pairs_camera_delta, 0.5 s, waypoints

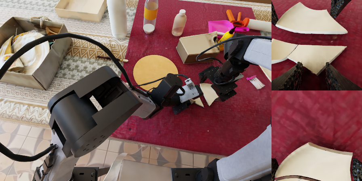R 311 -1 593, 1 45 89, 48 78 -40, 91. L 228 37 588, 86 3 52, 24 86 -45, 30. Camera 551, 1 -46 -89

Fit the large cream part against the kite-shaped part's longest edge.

R: position x=-3 y=+4 z=+8 rotation rx=+0.7 ry=+0.1 rz=-0.7 grip=-3 | L: position x=-1 y=+2 z=+3 rotation rx=-0.5 ry=-0.3 rz=+0.4 grip=+1
